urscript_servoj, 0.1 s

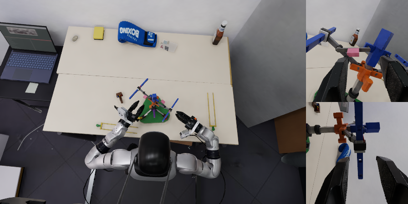R joints 4 -50 -23 -29 -9 -43 33, 233 -110 224, 55 83 -3, 5 1 100, 34. L joints 2 54 -9 -50 -76 1 11, 272 85 226, 82 -55 14, -56 -71 42, 38. Camera -13 14 1079, 33 1 -94, 6 -100 1
servoj([0.0753, -0.8792, -0.3940, -0.5041, -0.1601, -0.7552, 0.5725]) # right
rq_move(149) # right
servoj([0.0373, 0.9501, -0.1560, -0.8777, -1.3195, 0.0190, 0.1927]) # left
rq_move(137) # left

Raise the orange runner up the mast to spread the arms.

servoj([0.0557, -0.8532, -0.3606, -0.5266, -0.2060, -0.7411, 0.5605]) # right
rq_move(146) # right
servoj([0.0303, 0.9238, -0.1939, -0.8017, -1.2820, 0.0130, 0.1341]) # left
rq_move(135) # left
